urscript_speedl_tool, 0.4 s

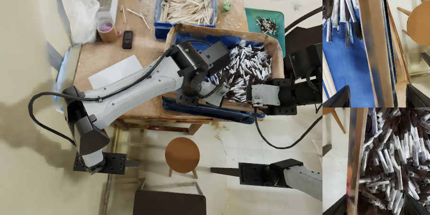R 313 516 200, -15 96 25, 0 -25 97, 55. L 88 533 229, 17 98 13, -33 18 -93, 57. Camera 729, -3 94 33, 100 3 0

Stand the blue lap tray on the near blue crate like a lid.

speedl(in_tool([-0.017, -0.039, -0.089, -0.06, -0.03, -0.04]), a=5) # right
rq_move(0) # right
speedl(in_tool([-0.050, 0.058, -0.097, 0.02, -0.01, 0.00]), a=5) # left
rq_move(0) # left
